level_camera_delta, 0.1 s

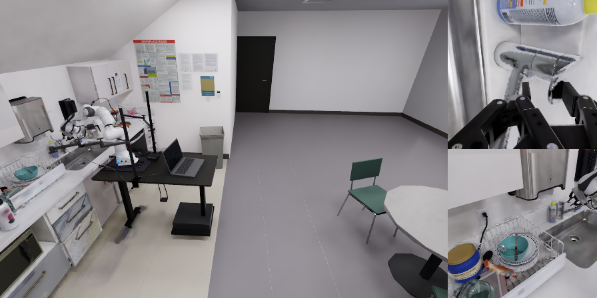R -1862 1043 2328, -68 73 6, -72 -69 6, 41. Camera 1231, 0 45 89, 100 0 0

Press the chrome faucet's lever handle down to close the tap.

R504506500500499498524
